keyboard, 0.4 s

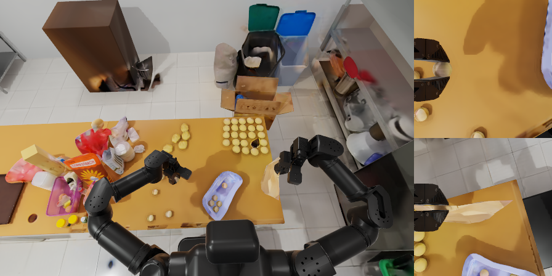R 353 989 353, 0 100 0, -97 0 24, 9. L -199 1143 363, 0 100 -1, -52 -1 -85, 26. Camera 1228, -1 87 49, 100 2 0

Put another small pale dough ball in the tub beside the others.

R> x9 L> d103 r7 s19 x6
